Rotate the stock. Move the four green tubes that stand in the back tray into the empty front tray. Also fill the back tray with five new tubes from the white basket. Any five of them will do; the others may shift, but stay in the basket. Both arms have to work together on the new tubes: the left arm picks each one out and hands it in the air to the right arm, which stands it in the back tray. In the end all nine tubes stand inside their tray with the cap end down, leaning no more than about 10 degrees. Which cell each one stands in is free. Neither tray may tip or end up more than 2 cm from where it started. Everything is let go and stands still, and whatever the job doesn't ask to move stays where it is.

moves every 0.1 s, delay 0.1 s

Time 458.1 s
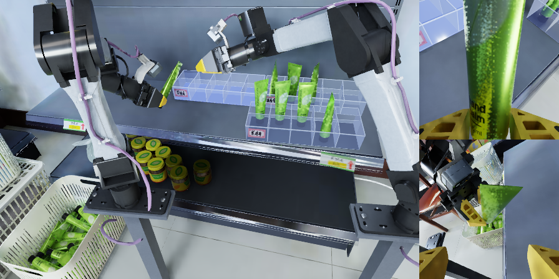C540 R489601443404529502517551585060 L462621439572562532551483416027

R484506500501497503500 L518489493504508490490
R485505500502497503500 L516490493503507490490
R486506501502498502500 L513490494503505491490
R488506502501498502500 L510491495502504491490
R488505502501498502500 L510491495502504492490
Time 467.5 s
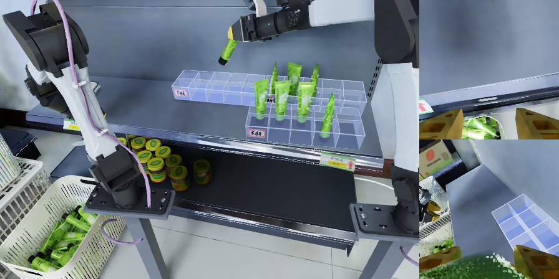C540 R516584460419534548559535573038 L403636444524578558591502459038

R534485496502508496490 L452500505504487509500
R535490493500508495490 L450503503503487509500
R539494490499509493490 L443507500503484509500
R532490492500507495490 L453504501502487509500
R533492490499507494490 L455505499502488508500
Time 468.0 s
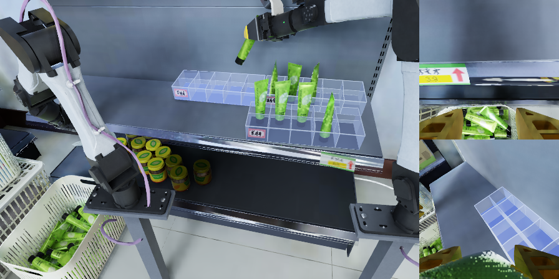C540 R528585460427539556568533565038 L389642442511579561596506474038

R534497487498507494490 L454508497502487508500
R539502484496508493490 L449515493501485507500
R543506483494509492490 L449520489500484507500
R544507482494510492490 L452521489500484507500
R542508481494509492490 L455519489500485508500
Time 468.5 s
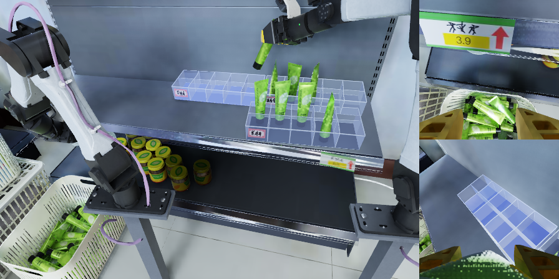C540 R541589457436548560576532556038 L377650437501580560599507489038

R542511481494509491490 L457521487499485507500
R542512482494509491490 L459524484499485507500
R539511483495508491490 L463524484498486506500
R537510484495507491490 L465526482498485506500
R536509486496507491490 L467527481498485506500
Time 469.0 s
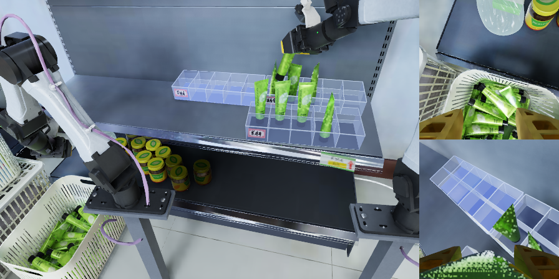C540 R555597452448559562585529543038 L367662431490582556600509505038

R531506487497506492490 L470523483498487506500
R529507488497505492490 L471526480497486506500
R527507490498505493490 L472528478497485506500
R522504491498503494490 L474524480497487506500
R520503492498503494490 L475526477497486506500
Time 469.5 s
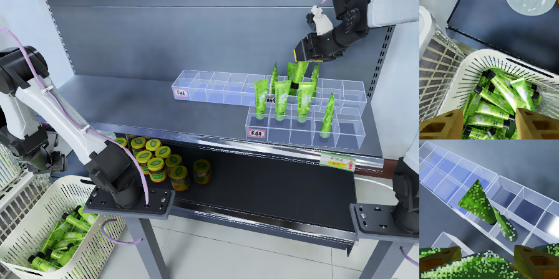C540 R565603450458566562590525535038 L361673424482584550598510519038

R519500494499503495490 L474527476497485507500
R515499493500502496490 L476521480497487507500
R515499493499502496490 L477524477497485507500
R514498493500502496490 L475524476497484508500
R511495495500501496490 L477519480498486508500
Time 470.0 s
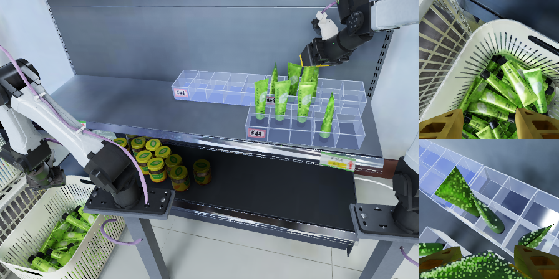C540 R570606450463569562592522532038 L357684417474586543594513532038

R511495494500501497490 L477521476498485508500
R511495494501501497490 L473521475498483510500
R512495494500501497490 L471524471499480511500
R513495494500502496490 L471527467498479511500
R513493496501502496490 L469522468500478513500
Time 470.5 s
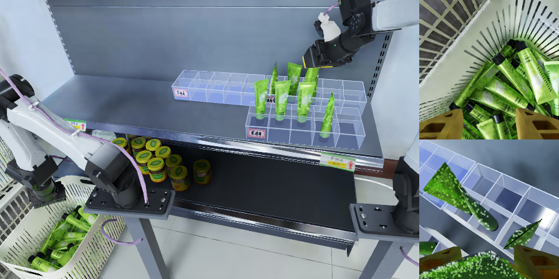C540 R572608450465570563593520530038 L354697408465587535587516547038

R513493495501502496490 L465518469500478515500
R515494495501502496490 L465515469501477516500
R516495495501502496490 L467514468501477516500
R518494496502502495490 L473514467502477515500
R519494497503503495490 L477514466502477514500
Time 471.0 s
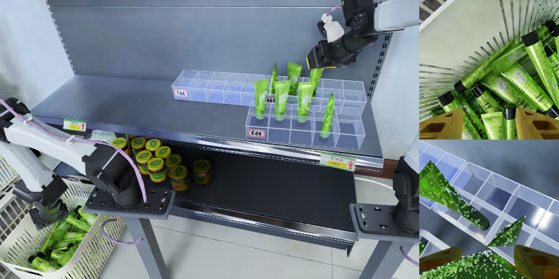C540 R576609450469571563595517528038 L352709396453585524572521566038

R523492500504503494490 L484515464501478513500
R525490502505504493490 L488513465501479513500
R521487503506503494490 L487506473500484512500
R519487504506503494490 L489502477500486511500
R517486504506502494490 L488499480500487511500
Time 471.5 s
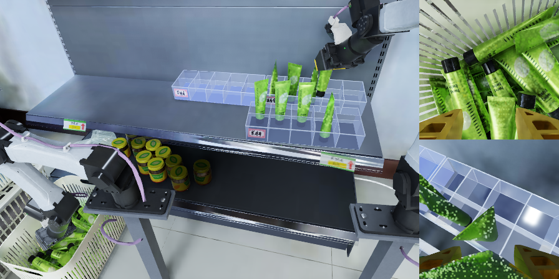C540 R583611451476572565597512523038 L354719385446583514556523579038

R518486505507502494490 L490500480499488510500
R517486505507502495490 L493502480499489508500
R514486504506502496490 L491499483499490508500
R513487504506502496490 L490497485499491508500
R512487504506501496490 L490497486499492508500
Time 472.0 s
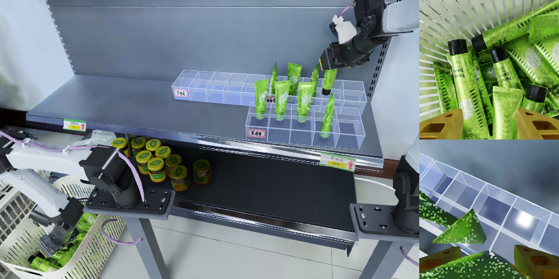C540 R587610452480571567597507521038 L357722381443581509548524584038

R513487505506501496490 L491498486498493508500
R514488505505502495490 L492498486498493507500
R514488505505502495490 L492498486498493507500
R512488505505502496490 L491497487498493507500
R510488504505501497490 L490496488498493507500
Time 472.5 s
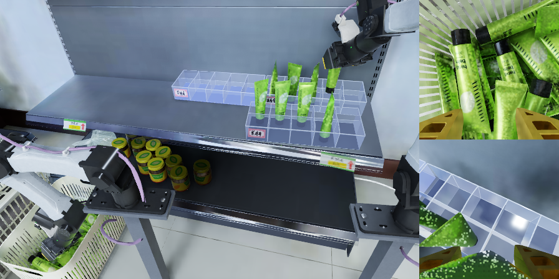C540 R590610453483570569598504520038 L358724379442581507545525586038

R508489503504501497490 L489495490498494507500
R506490502504500498490 L487494491499495507500
R506490502503500498490 L487493492499495507500
R506490502503500498490 L488494492499496506500
R505491502503500498490 L489494492498496506500
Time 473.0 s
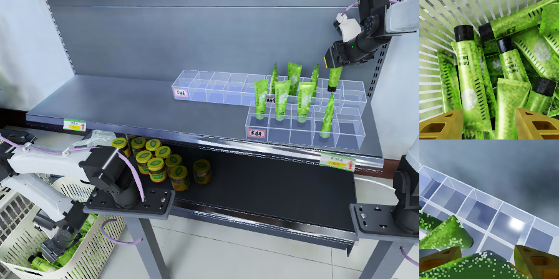C540 R591609454485570570598502520038 L358724378441580506543526587038

R503491501503500499490 L490495493498496505500
R501491501 L493496495499497504500
R500492501 L496498498
R500493501
R500495501
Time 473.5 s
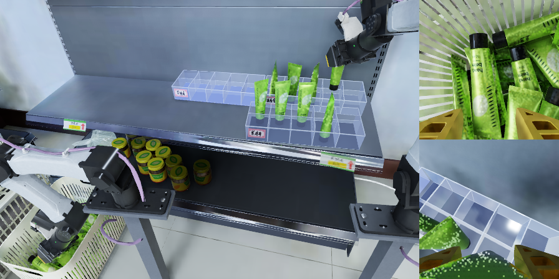C540 R592608454485568571598500520038 L356723376437577502538529588038

R500498501
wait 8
R500506501 L498504499500499498500
R501514501499500500490 L494506498499498497500
R501521501 L491512496498495494500
R501531499496500500490 L492518493497493491500
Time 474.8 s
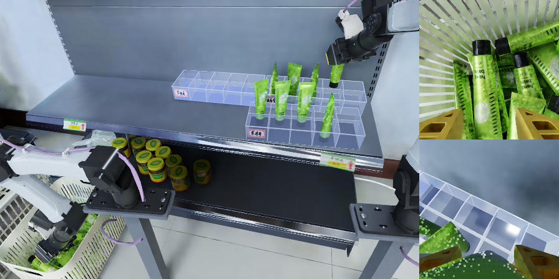C540 R592606456485566574598500520038 L352723377435576502537529588038

R501540496494500500490 L494522491497493489500
R501545495492500500490 L496525490497493489500
R501548496492500500490 L499529490497495489500
R500548496492500500490 L502531490497496490500
R500541496493500500490 L507526491497498491500
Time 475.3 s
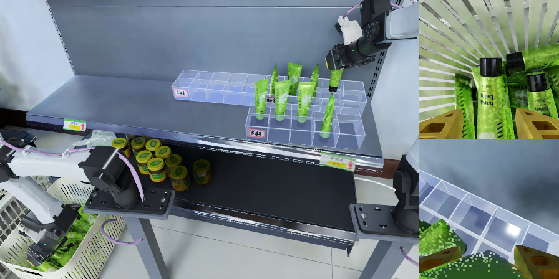C540 R593612455486566574598500519038 L344728376438578497532529590038

R500538496494500500490 L507523492498498492500
R500535496495500500490 L505520493498499493500
R500537495494500500490 L501518494498499494500
R500537495493500500490 L502516495498499495500
R499537494493500500490 L504514496498500495500
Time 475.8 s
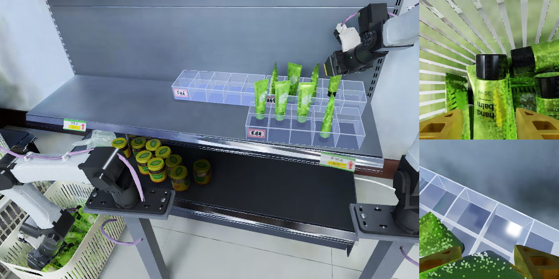C540 R593616456486566574598500519038 L342734374440580496531528591038

R499537493493500500490 L506514495498500495500
R499538493493500500490 L506513495498500494500
R499539493493500500490 L504513495498500495500
R499536493493500500490 L505511496498500495500
R499532492493500500490 L506509496498500495500
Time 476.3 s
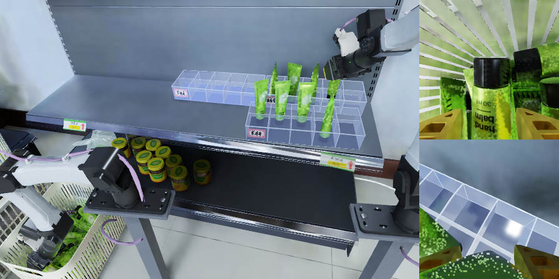C540 R593620456486566574598499519038 L341737374440580495531528591038

R499529493493500500490 L509508496498501495500
R499528492493499500490 L508507496498501495500
R499529492493499500490 L508506496498501495500
R498529492493499500490 L507506497498501496500
R499526492493500500490 L506505498499501496500
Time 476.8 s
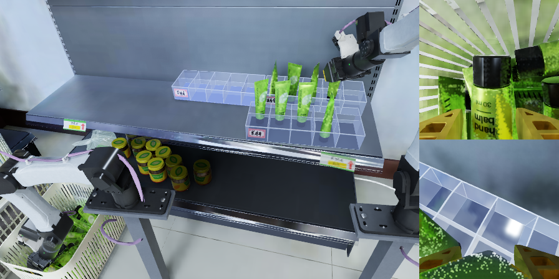C540 R593622456486567573598499519038 L341738374442581495531528591038

R499516494495500500490 L504504499
R499505498 L503502499
R499503498
R499503498
R499503498
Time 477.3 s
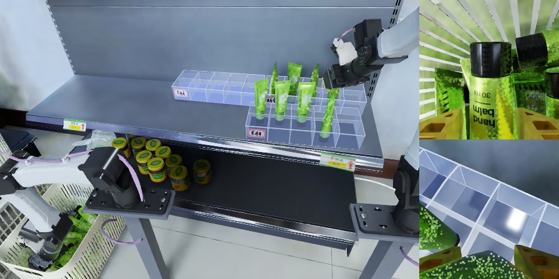C540 R593627455486569571598500519038 L342739373444583494532528590038

R499503498
R499503498
R499503498
R499503498
R500503498
R500502498
R500502498
R500502498499500500517 L500500500500500501462
R501502499499500500517 L500500500500500500462
R500502499499500500516 L500500500500500501468
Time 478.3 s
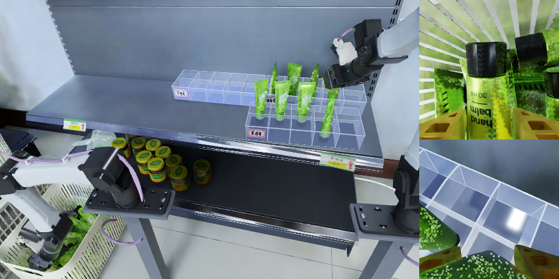C540 R593627454486570571598500519046 L342739373444583494533528590033

L500500500500500501468
L500500500500500500468
hold
L500497500
L501494500
R500490499502500500500 L503487501
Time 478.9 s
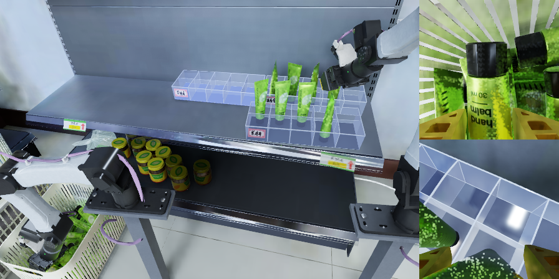C540 R593628454486570570598500519054 L343739373445583494533528590032

R501482497504500500500 L501480502
R502477492504500500500 L496469503
R502471488505500500500 L489458505501499505490
R503467485505499500500 L481451508501499507490
R504468485504499500500 L473448510502500510490
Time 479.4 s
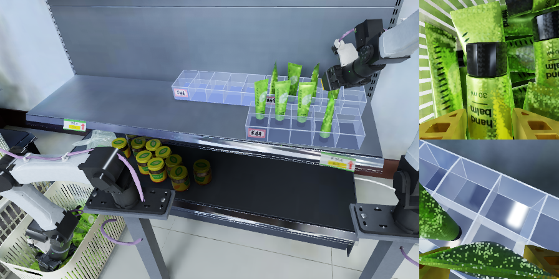C540 R593625451486570570598500519054 L354737371452587493535527590032

R505475487 L470453509502499511490
R505481487 L474458509502499510490
R503484487 L478464508502499509490
R503484488 L479466508502499508490
R502482490 L477467509502499508490
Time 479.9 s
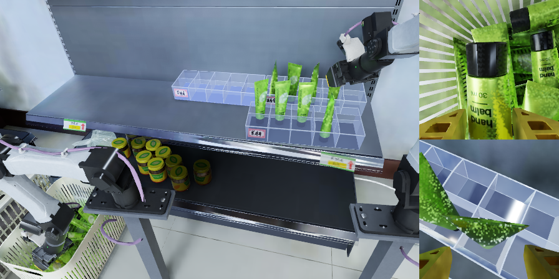C540 R595621447487571570598499519054 L353728371450586493535527590032

R502483493503499501500 L476470509502499508490
R501485494 L475470509502499509490
R500488494502499502500 L477471509502499508490
R500489493501499502500 L478470509502499508490
R500488493 L478470509502499508490
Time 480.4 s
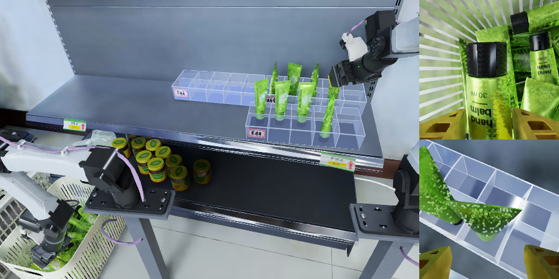C540 R595620445488571569598499518054 L354724371450586493535527590032

R500487495 L477473510502499508490
R500486497503499502500 L476476510502499508490
R500486498503499502500 L475477510502499509490
R499486499504499502500 L475478509502499509490
R499485499504499502500 L475478509502499508490
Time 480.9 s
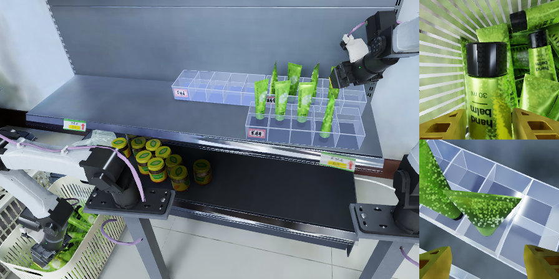C540 R596620443488573568598500518054 L354723371450586493535527590032

R499487500504499501500 L476478509502499508490
R498492500 L479480508501499507490
R498498500 L485486505501499505490
L495495500
L502501498
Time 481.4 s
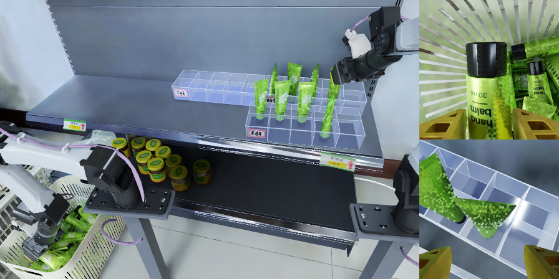C540 R595617443487570570598500518054 L348717374444583495533528590032

L503503497
L503502498
L502502498
L502502498
L502502499
L502502499
L502502499
L502502499
L502502500
R499497502501499500508 L495492508502501501490
R498494503502499500508 L488481516504502502490
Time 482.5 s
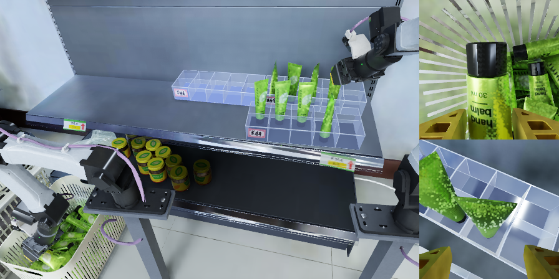C540 R595617443487570570598500519055 L348717374444583495532528590032

R498492504502498500505 L482472522506503503490
R497489505503498500500 L484467535509505501490
R496487506504498500500 L491469543512507498490
R495486506504498500500 L502479542512507494490
R495483508505497500500 L512485544513508490490
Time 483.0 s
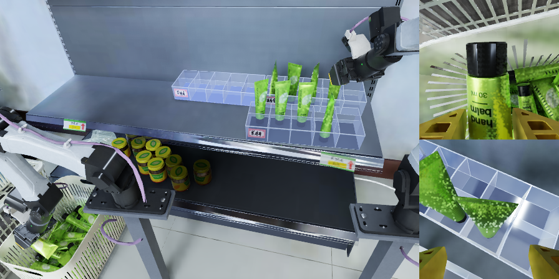C540 R595617443486570570598500519062 L342707382440580501534525591032

R494481509506497499500 L518487544513508488490
R493479510506496499500 L519486544513508487490
R491476511507496499500 L519482546514508488490
R491474513508496500500 L520480546514508487490
R491473513508496500500 L521480544513507487490
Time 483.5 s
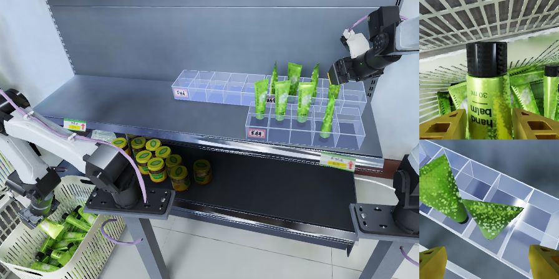C540 R594616443485570570598499521062 L346701396448584515543510590032

R490471514508495500500 L523479543513507487490
R488469515509495499500 L525477542513507487490
R488470514509495499500 L525479538512507487490
R486471513509494499500 L526477538512507486490
R486470514509494499500 L528475538512507486490
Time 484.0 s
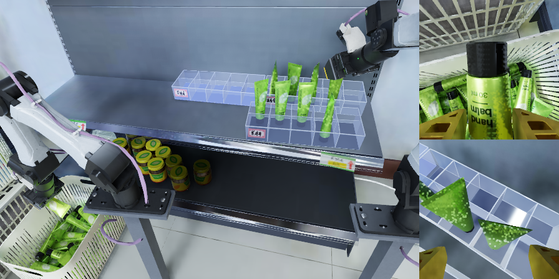C540 R591612445483567572597497526062 L350692410457586529549495587032

R487470515509495500500 L526479531510506487490
R485469516510494500500 L529477531510506486490
R483470516510493500500 L531476530511506485490
R485473515509494499500 L528481524509505486490
R482472517509492499500 L529476525509505487490
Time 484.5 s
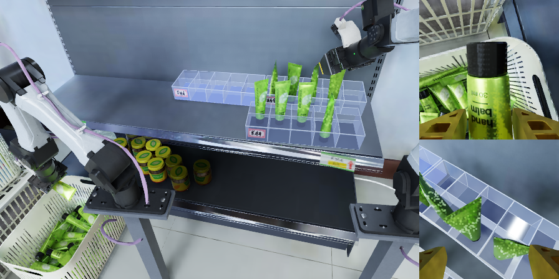C540 R587607448479564574595495531062 L356684420467586539552482583032

R480474518510492499500 L530472526510505486490
R483478516508493500500 L527477521508504487490
R480482516507492500500 L527472523509504487490
R477483518507491499500 L529470523509504486490
R480486517506492499500 L527476518508504488490
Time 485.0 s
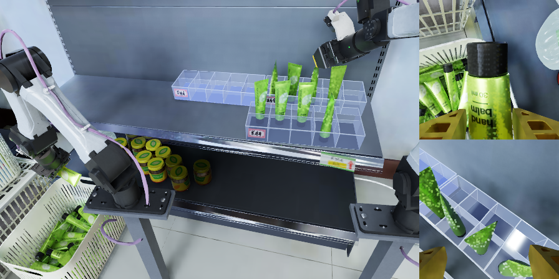C540 R581602450473559576592492538062 L362675427476585547552471580032

R477488517506491499500 L528471519509504487490
R475490518506491500500 L530468519509504486490
R479490517506492500500 L528474515507504487490
R476489517507491500500 L529469517508503487490
R474489517507490500500 L531466517508503485490
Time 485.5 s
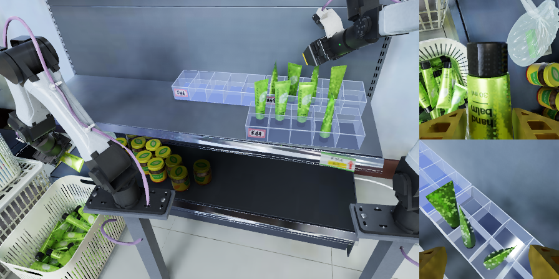C540 R574600452467557575588489547062 L367665433482583554551461577032

R477489517507492500500 L529473513507502486490
R474489517507491500500 L529467514508502485490
R473490516506491499500 L530464514508501484490
R476490516506492500500 L529468512507501484490
R474490515506491500500 L529463515508501484490
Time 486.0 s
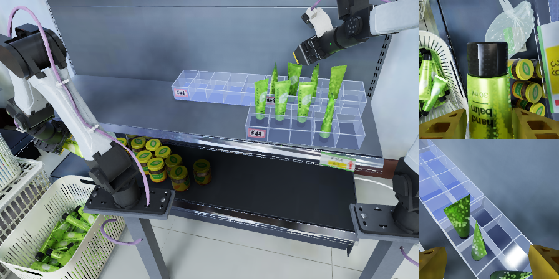C540 R565599455459554574582486555062 L373653437490580559544450575032

R473491514506490500500 L530460515508500482490
R475492514506491500500 L527464514507500484490
R471492514507490500500 L527460516508500484490
R468492513507490500500 L527459517508500483490
R463491513508488500500 L529462517507500482490
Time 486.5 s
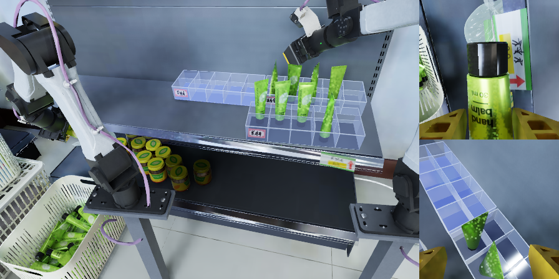C540 R558598456453552572577484562062 L379644439498578563535442573032

R461491513508488500500 L528464517506501483490
R461491512508487500500 L527471514505502484490
R461492512508487500500 L527477512504502484490
R461492510508487500500 L526480511503502485490
R461493509508487500500 L525480512503502486490
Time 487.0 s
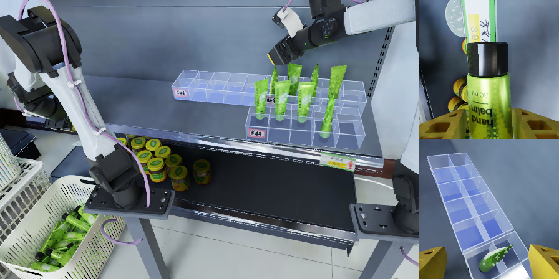C540 R545597457444549567567479571062 L386637443507576565524436573032

R460494508508488500500 L525479513503503487490
R460494507508488500500 L525478513504503487490
R460495506508488501500 L527478513503503486490
R460495505508487501500 L529477514503504485490
R460496505508487501500 L534476516503505484490
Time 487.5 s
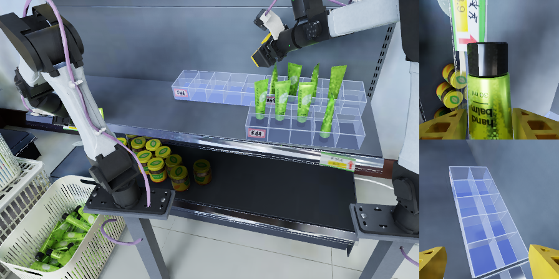C540 R532597456435546561555473579062 L392636446515576563516435574032

R459496504508487501500 L538476517503505483490
R460497502508488501500 L546476517501506481490
R460497501508488501500 L551475517500507480490
R470497503507491502500 L541476514501506483490
R472497503506491502500 L542476512500506483490
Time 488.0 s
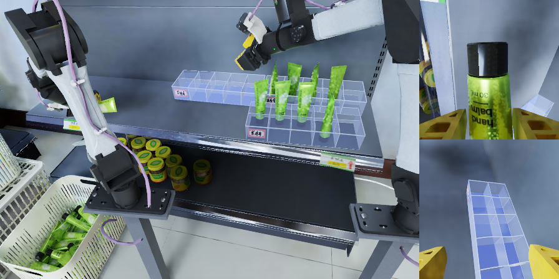C540 R519597455427542554543468584062 L405633451529574561511434575032

R472497503506492502500 L545477511499507482490
R472497503506492502500 L546477512499507482490
R469499500506491502500 L550478511499509482490
R469500499506491502500 L552480509497509481490
R471499500506491501500 L549481507497508481490
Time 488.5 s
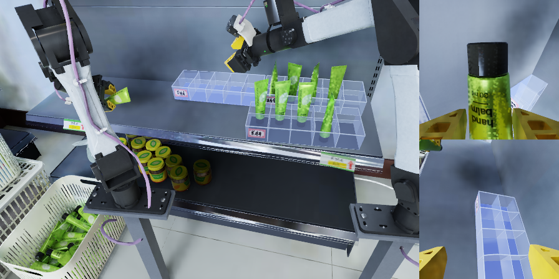C540 R510597452422539548535464586062 L420629456543571556508435576032

R470499500506491502500 L552481506496509481490
R469499499506491502500 L553482504495509480490
R471501498505492502500 L550483502494509481490
R470502497505491502500 L552483501493509481490
R470502497505491502500 L553483499492509481490
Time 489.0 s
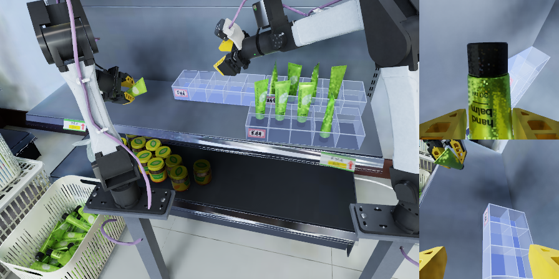C540 R502598450418537543528460588062 L434626459556567549508437577032

R472501498506492502500 L550485497492509481490
R473501497505492502500 L551484495491509481490
R473501497505492502500 L551483493490509481490
R475500498505493502500 L549483493490509482490
R477501499505494502500 L547481492490509482490
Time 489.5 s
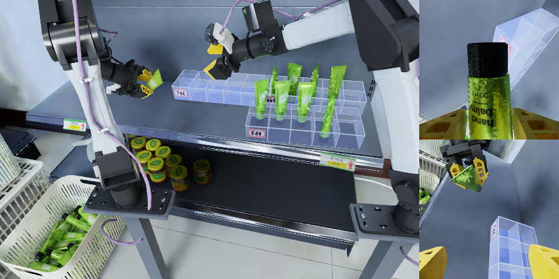C540 R495598447414535537520457588062 L451622459568562539509441580032

R480502499504494502500 L542482491490508483490
R482502500503495502500 L537483490490507484490
R484502501503496502500 L532485490490506485490
R486502502503496502500 L526487491491505487490
R485502502503496502500 L523487492492504488490
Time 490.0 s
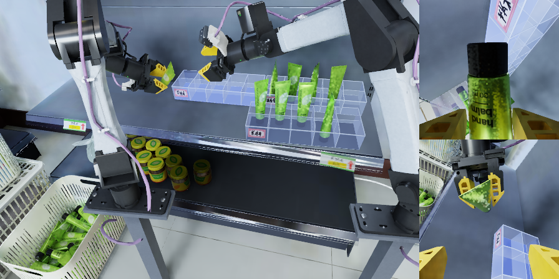C540 R491598445412534534516454587062 L463618458576558530510444582032

R485502502502497502500 L521488493493504488490
R486502502502497502500 L520488493493504488490
R486502502502497502500 L519488493493504489490
R486502502502497502500 L519487493493504489490
R486503502502497501500 L519487493493505489490
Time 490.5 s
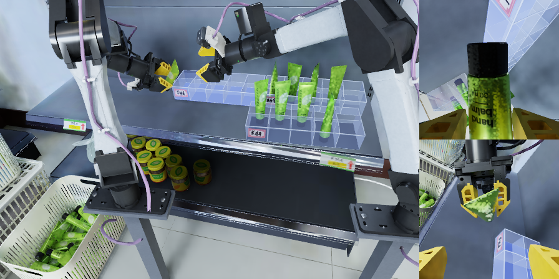C540 R489598444412533533515453587062 L467616457579556527510446584032

R487503502502497501500 L518488493493504490490
R488503503502497501500 L515490493494504490490
R490504503 L512492493494503491490
R490504504 L510492494494503491490
R491504504 L510492494494503491490
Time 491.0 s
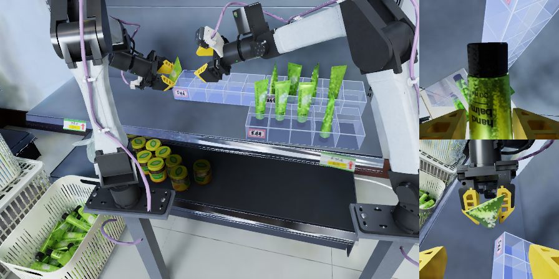C540 R488598444411533532514452587062 L469615457580555525511447584032

R491505504 L510492494494503491490
R493505502 L510493495495503491490
R495503500 L509494495495502492490
R497498500 L507496495496502494490
R498495501 L504496497498501496490
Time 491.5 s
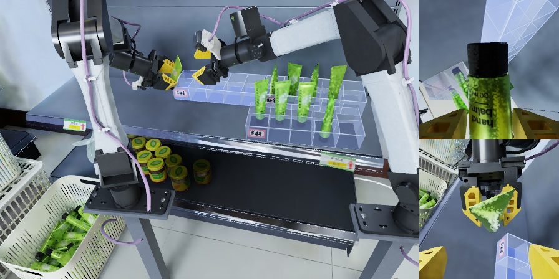C540 R486600444411533531512453587062 L471614456583551521509449586032

R500496501 L502497499
hold
hold
R501502500
R501502500
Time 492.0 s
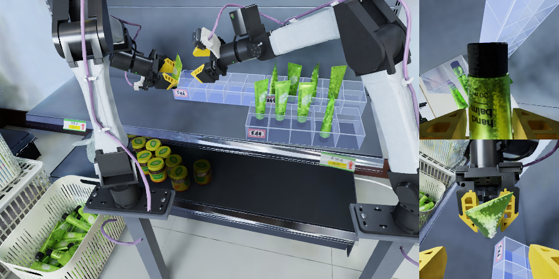C540 R486598445410532531512451586062 L472613455585549520508450586032

R501502500
R501502500
R501502500
R501502500
R501502500
R501502500
R489502504500498498500
R479502506501496496500
R474502507501495495500
R476509502499496494500
R482514499497497494500
R487517499496499495500
